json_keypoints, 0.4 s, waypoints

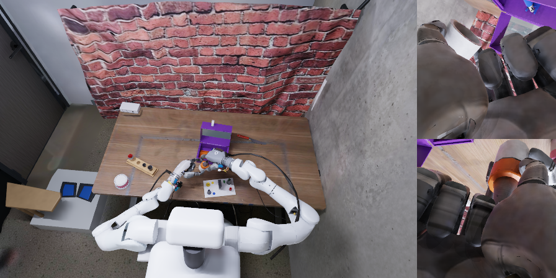R 458 4 208, 9 29 -95, -84 -49 -23, 41, tips -63 -139 235, -61 -192 236, -28 -144 134, -8 -148 132, 10 -153 129. L 456 25 168, 17 -86 -48, 99 14 10, 43, tips -70 140 220, -71 195 220, -32 146 134, -10 144 129, 6 152 117. Camera -191 -40 1440, 56 3 -83, 8 -100 2
{"right": {"points": [447.6, -30.3, 322.3, 483.8, 19.5, 214.8, 432.2, -10.9, 200.9], "thumb": [-62.7, -139.3, 234.7], "index": [-60.6, -191.9, 235.7], "middle": [-28.4, -144.4, 133.8], "ring": [-8.1, -148.3, 132.2], "little": [10.3, -153.2, 129.4]}, "left": {"points": [435.4, 128.0, 226.2, 487.2, 29.4, 171.5, 424.8, 20.4, 165.4], "thumb": [-70.2, 140.2, 219.6], "index": [-71.2, 195.2, 220.3], "middle": [-32.4, 145.7, 134.5], "ring": [-10.2, 143.9, 129.2], "little": [5.9, 151.6, 117.1]}}

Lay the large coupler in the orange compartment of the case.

{"right": {"points": [445.6, -21.2, 325.5, 467.3, 11.8, 211.7, 454.2, -2.5, 206.8], "thumb": [-62.8, -138.9, 234.8], "index": [-60.3, -191.2, 235.6]}, "left": {"points": [467.9, 132.2, 218.7, 470.0, 23.1, 167.8, 450.2, 25.1, 166.4], "thumb": [-70.2, 140.1, 219.6], "index": [-71.1, 195.2, 220.3]}}
